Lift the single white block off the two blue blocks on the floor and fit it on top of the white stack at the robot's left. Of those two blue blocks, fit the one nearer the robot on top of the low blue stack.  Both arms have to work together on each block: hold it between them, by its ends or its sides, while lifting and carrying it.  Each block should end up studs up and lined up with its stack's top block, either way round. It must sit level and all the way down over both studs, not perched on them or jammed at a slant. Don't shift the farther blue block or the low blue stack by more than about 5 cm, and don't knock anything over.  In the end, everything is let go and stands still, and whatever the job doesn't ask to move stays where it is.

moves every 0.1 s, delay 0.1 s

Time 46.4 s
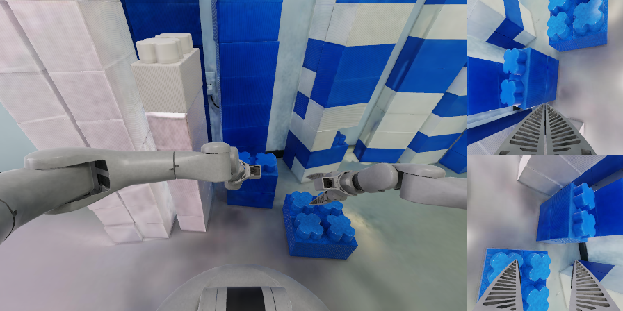C538 R578659383476579556500442582100e626561260 L504651390515581557500557418000e424552310 E500539

B509479495
B509479495
B510479495
B510479496
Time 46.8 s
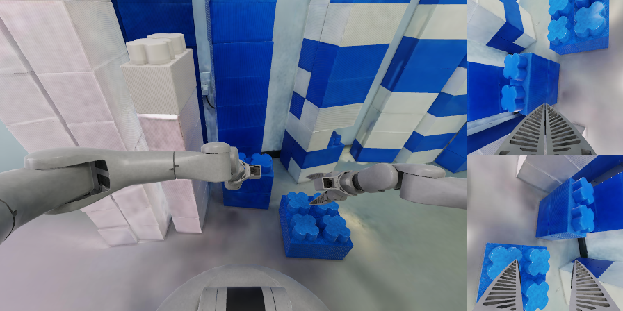C538 R578659383476579556500442582100e626561260 L504651390515581557500557418000e424552310 E500539

B510479496
B510479496
B510480495
B510480495
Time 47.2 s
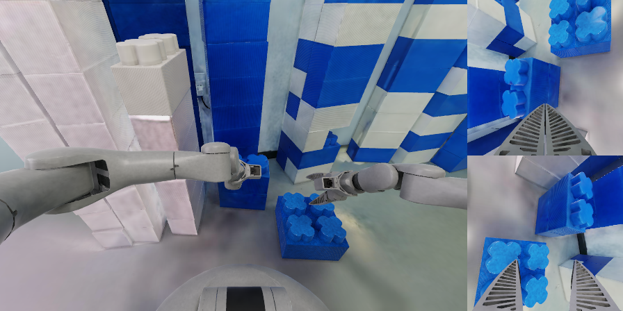C538 R578659383476579556500442582100e626561260 L504651390515581557500557418000e424552310 E500539

B510480495
B510479495
B510479496
B510479496
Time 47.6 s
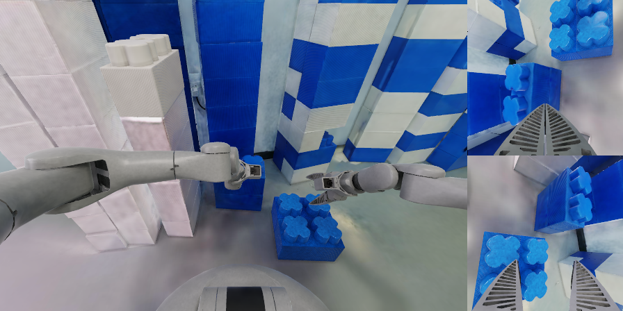C538 R578659383476579556500442582100e626561260 L504651390515581557500557418000e424552310 E500539

B510479495
B510479495
B510479495
B510479495
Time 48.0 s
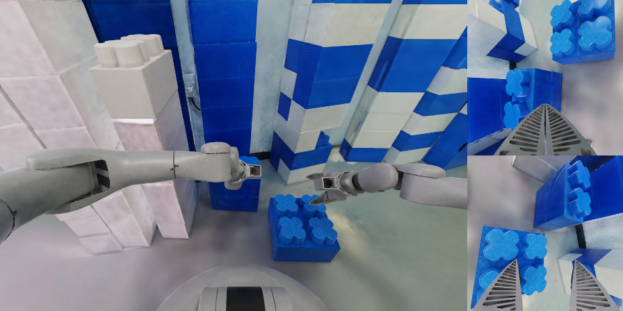C538 R578659383476579556500442582100e626561260 L504651390515581557500557418000e424552310 E500539

B510479496
B510479496
B510479496
B510479495
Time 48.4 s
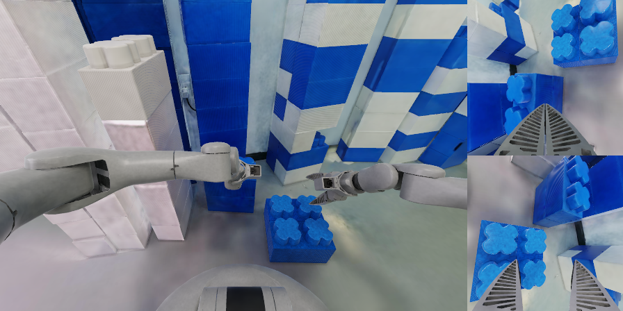C538 R578659383476579556500442582100e626561260 L504651390515581557500557418000e424552310 E500539

B510479495
B510480495
B510480495
B510480496
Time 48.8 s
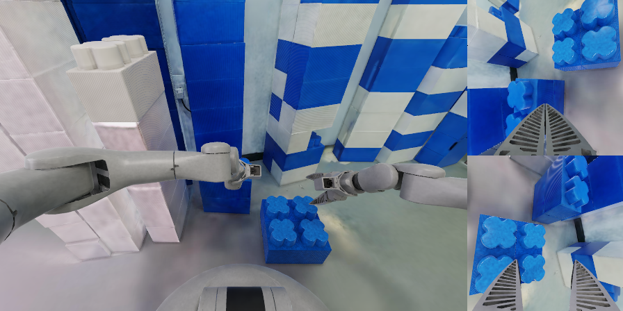C538 R578659383476579556500442582100e626561260 L504651390515581557500557418000e424552310 E500539

B510479496
B510479496
B510479495
B510479495
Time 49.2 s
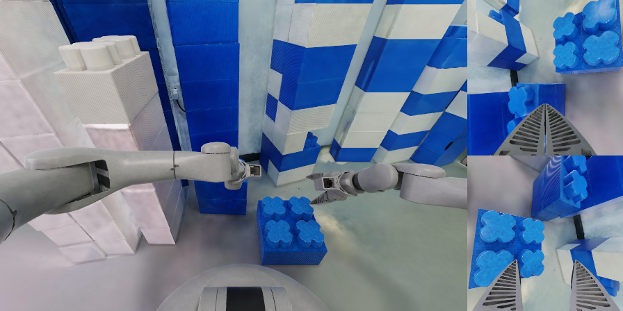C538 R578659383476579556500442582100e626561260 L504651390515581557500557418000e424552310 E500539

B510479495
B510479495
B510479495
B510479495
